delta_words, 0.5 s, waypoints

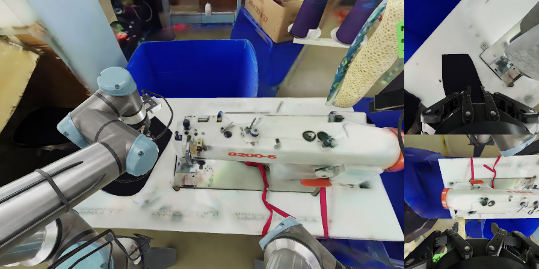R 373 335 245, 4 89 46, -100 0 8, 87. L -242 609 342, -9 100 4, 69 9 -72, 29. Camera 749, -5 86 51, 100 6 0

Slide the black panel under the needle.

L right 15 down 90 away 1 tipnear 1 ccw 23 tipright 5 open 1
